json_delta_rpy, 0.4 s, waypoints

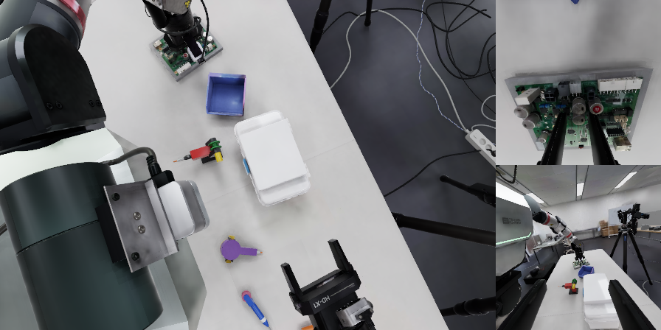R 252 -146 380, 2 100 4, 98 -1 -19, 87. L 217 548 35, 2 -1 -100, -99 -17 -1, 30. Camera 182 -23 918, 6 14 -99, 91 -40 0

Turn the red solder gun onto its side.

{"left": {"position": {"x": -2.3, "y": 0.0, "z": 0.2}, "rotation": {"roll": 0.1, "pitch": 0.2, "yaw": -0.2}}}
